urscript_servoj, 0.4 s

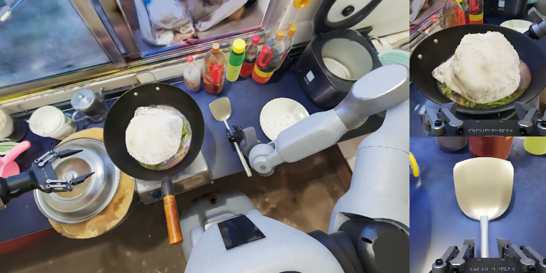R joints -157 -52 66 122 109 28 57, 433 -149 28, 69 8 -72, 11 -99 0, 30. L joints 143 -15 -111 -99 -50 15 81, 359 358 317, 27 -76 -59, -94 -34 0, 81. Camera 175 46 886, 28 -8 -96, -27 -96 0
servoj([-2.7460, -0.9124, 1.1547, 2.1316, 1.8982, 0.4959, 1.0006]) # right
rq_move(179) # right
servoj([2.4918, -0.2656, -1.9298, -1.7299, -0.8682, 0.2547, 1.4126]) # left
rq_move(53) # left

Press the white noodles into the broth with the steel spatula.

servoj([-2.7714, -0.9275, 1.1524, 2.1116, 1.8872, 0.5092, 1.0001]) # right
rq_move(55) # left
